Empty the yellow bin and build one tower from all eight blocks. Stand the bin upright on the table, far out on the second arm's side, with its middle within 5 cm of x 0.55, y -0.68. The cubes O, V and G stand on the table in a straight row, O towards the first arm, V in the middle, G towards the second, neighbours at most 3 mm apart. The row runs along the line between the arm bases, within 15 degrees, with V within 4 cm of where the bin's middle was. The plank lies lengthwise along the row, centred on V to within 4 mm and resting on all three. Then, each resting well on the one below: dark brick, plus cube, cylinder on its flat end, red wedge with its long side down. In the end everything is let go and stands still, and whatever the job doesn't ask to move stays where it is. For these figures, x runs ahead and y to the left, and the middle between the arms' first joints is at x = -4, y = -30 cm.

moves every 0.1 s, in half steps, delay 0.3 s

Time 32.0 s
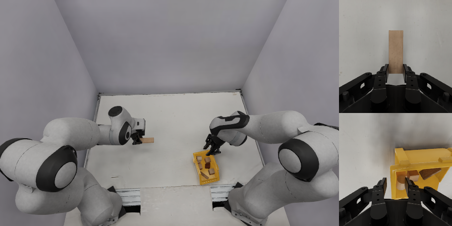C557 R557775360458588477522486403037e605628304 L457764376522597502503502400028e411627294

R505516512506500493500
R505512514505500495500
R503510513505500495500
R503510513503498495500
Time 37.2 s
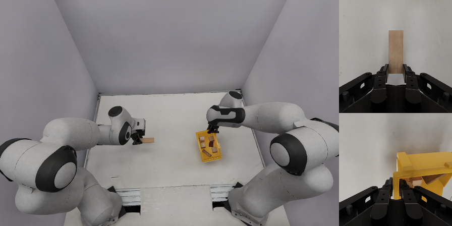C557 R563764391479597492511494401011e601629309 L458764375523597502503502400028e410627294

R503494592504506468490
R508494595506508460490
R509496577507508450490
R506500557506508444490
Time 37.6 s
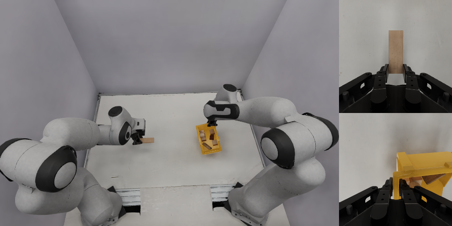C557 R564762403488599495508496400011e596630314 L458764375523597502503502400028e410627294

R501504537507508440490
R499504527508508438490
R500504523508508438490
R504502524510508437490
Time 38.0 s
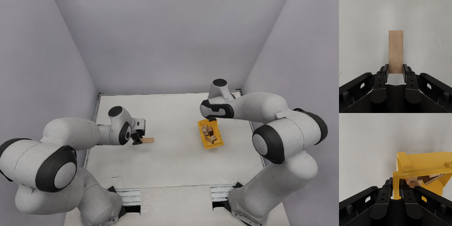C557 R568761410508600497504497400011e591632318 L458764375523597502503502400028e410627294

R505500528512506437490
R505500530512506437490
R496508530513506435490
R489514532513504435490
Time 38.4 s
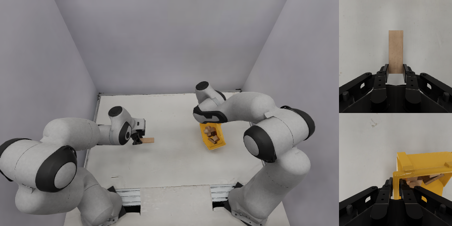C557 R569762410535594498500497400011e585635321 L458764375523597502503502400028e410627294

R481522534511502433490
R474528535511502433490
R470528536511502433490
R468528537513500433490
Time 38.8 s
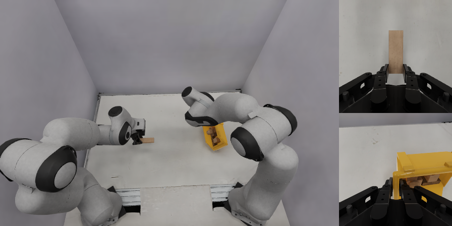C557 R570763409558581497497499400011e575639324 L458764375523597502503502400028e410627294

R463526538513498433490
R459524537514498431490
R454522535512498431490
R448520534512496431490e396658533
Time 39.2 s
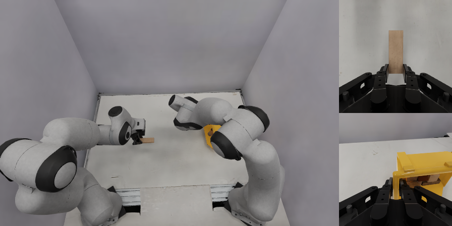C557 R568767408578562496494501400011e560650329 L458764375523597502503502400028e410627294

R443518535511494433490e405668531
R441518534511494433490
R452514533512494439490
R461514531512494445490
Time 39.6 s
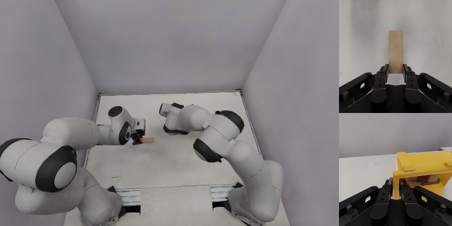C557 R565770409593537495493503400011e546666333 L458764375523597502503502400028e410627294

R489508532511492457490
R514500533510492470490
R533484533509492482490
R538472530509492490490
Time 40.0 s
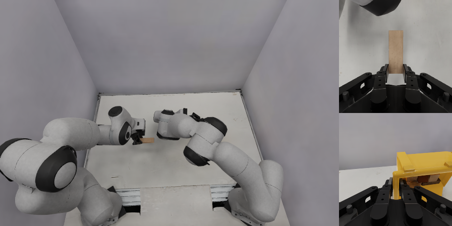C557 R561773410599513494494505400011e538683336 L458764375523597502503502400028e410627294

R537468526507492496490
R532472521506492500490
R520480518506490502490
R514484516506488502490
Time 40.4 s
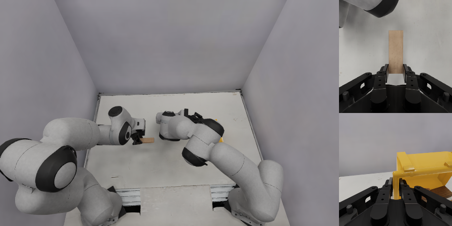C557 R567772412600505494494507400011e537688337 L458764375523597502503502400028e410627294

R511488515504488501490
R511492515504488501490
R511492515506488502490
R512492518506488502490
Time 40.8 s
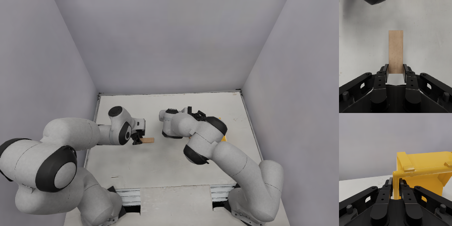C557 R571769413600506493492507401011e538684337 L458764375523597502503502400028e410627294

R514492518506488502490
R508494519506488502490
R504496518506488500490
R497498518506488500490
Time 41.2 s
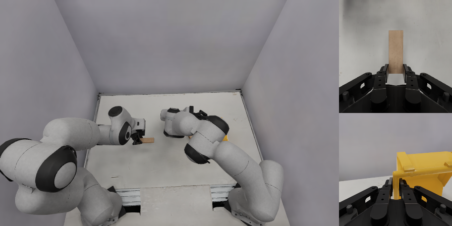C557 R574768413599507493492507401011e539681337 L458764375523597502503502400028e410627294

R494500517507486498490
R494502517507486498490
R494502517507488498490
R493502513504490499490
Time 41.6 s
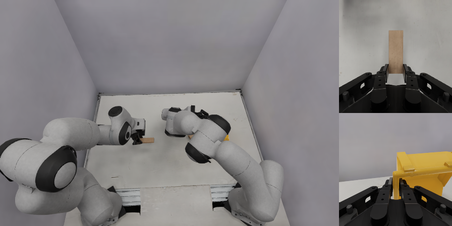C557 R575767413599508492492506401011e540679337 L458764375523597502503502400028e410627294

R492500506504494499490
R493500502
R496500499
hold
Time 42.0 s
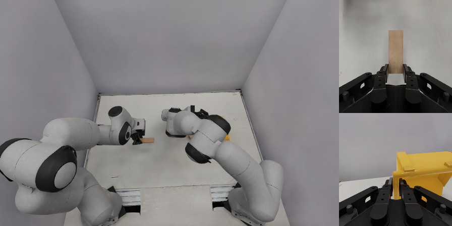C557 R575767415600508497496508400011e540679337 L458764375523597502503502400028e410627294

hold
hold
hold
R508498508498500508490
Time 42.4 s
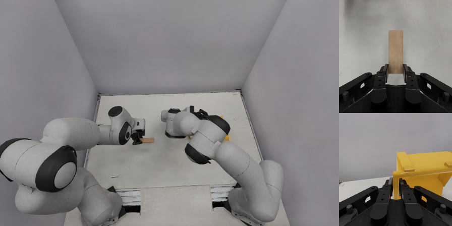C557 R574767415600507498498509400011e540679336 L458764375523597502503502400028e410627294

R516498517496500515490
R533494533494500530490
R546488545491500541490
R556482554487500550490
R561478557486500554490
R560478557485500556490
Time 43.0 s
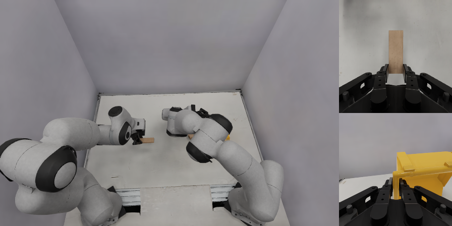C557 R576768418599515499498509400011e542675337 L458764375523597502503502400028e410627294

R556484554485500556490
R546492547485498556490
R534502542485500558490
R521508532485498558490
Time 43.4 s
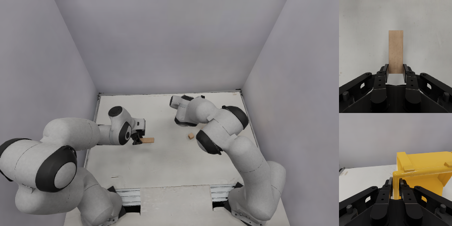C557 R584765428592539499497504400011e553664340 L458764375523597502503502400028e410627294

R512512526485498558490
R504514524485498558490
R500514523485496558490
R500514525485496558490
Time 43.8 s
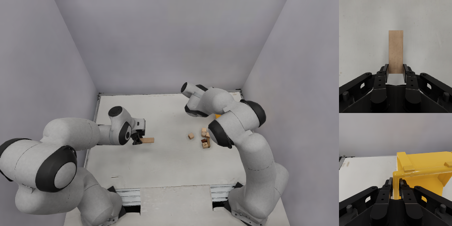C557 R591764436578562497498498400011e565655342 L458764375523597502503502400028e410627294

R499514529485496558490
R500514531486496560490
R500514533487496559490
R498514539489494559490
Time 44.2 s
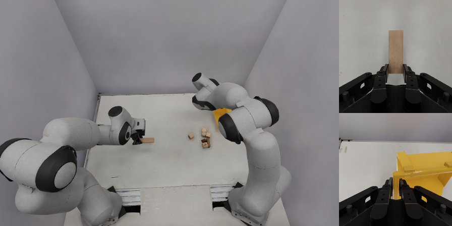C557 R592766440559581494501492400011e574651343 L458764375523597502503502400028e410627294

R497512543489494559490
R494512546489494559490
R493512550489494559490
R495514552489494557490
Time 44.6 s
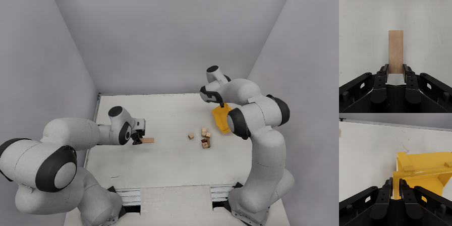C557 R594768443534593490505487401011e583650346 L458764375523597502503502400028e410627294

R494518554489494557490
R495522552487494559490
R492524554487494559490
R492526554486492560490
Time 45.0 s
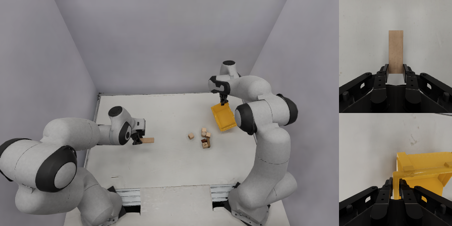C557 R595768447508599487511486402011e591651349 L458764375523597502503502400028e410627294

R492526554486492560490
R489526549488494555490
R488526545492494547490
R486528540495494534490
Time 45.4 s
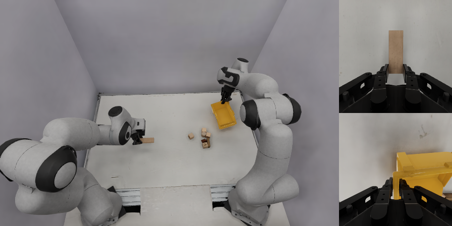C557 R596769451483597481517484403011e599656355 L458764375523597502503502400028e410627294

R483530535496496524490
R482528530498496516490
R481520526498496514490
R484518523499496512490
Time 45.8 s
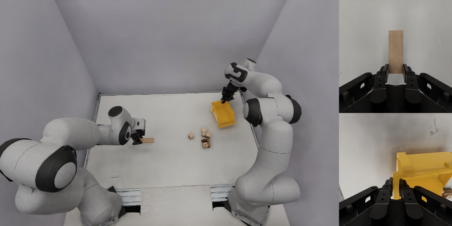C557 R597773455466591478521484403011e605663361 L458764375523597502503502400028e410627294

R487518519499498512490
R490520516499498512490
R490522516499498512490
R490518516499498512490
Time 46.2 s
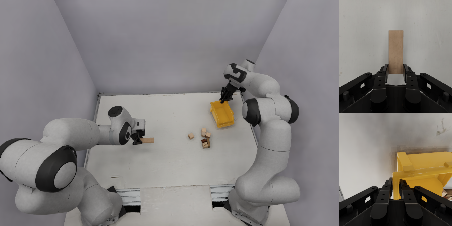C557 R596775456465591477522484404011e606666363 L458764375523597502503502400028e410627294

R491514518499500512490
R491510518499500510490
R491508518499500510490
R490506516499500510490
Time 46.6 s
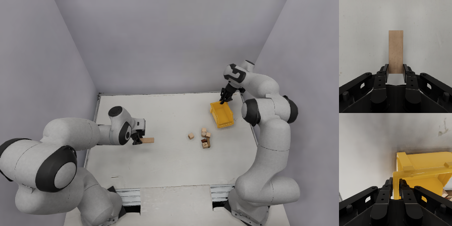C557 R596777456465591476522484404011e606667363 L458764375523597502503502400028e410627294

R490506516499500510490
R492506514499498510490
R496504514500498506490
R499500510
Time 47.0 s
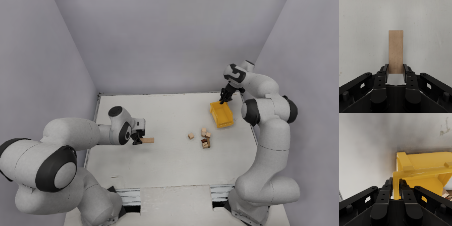C557 R595778457464590477522484404011e606668364 L458764375523597502503502400028e410627294

R500498508
hold
hold
hold
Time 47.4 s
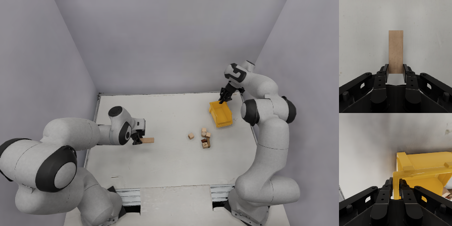C557 R595778458461589476523484404011e607671365 L458764375523597502503502400028e410627294

R499498496
R499498496
R499498496
R499498496
R499498496
R499498496
R499500496
R499498496
R499500496
R499500496
R499500496
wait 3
R502498501500500500523
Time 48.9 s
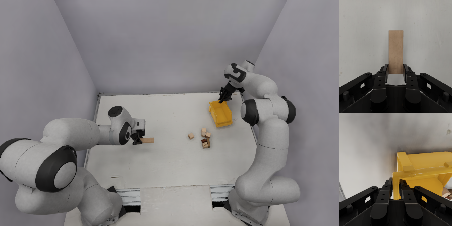C557 R594778459460589476523485404011e607671366 L458764375523597502503502400028e410627294

R504498501500500500523
R503498503500500500522
R503500503500500500513
R503500503500500500505
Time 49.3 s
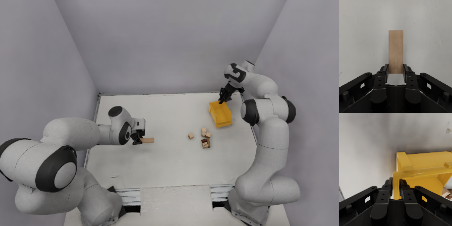C557 R594778458460589476523484404017e607671365 L458764375523597502503502400028e410627294

R503502503
R503502503
R503502503
hold
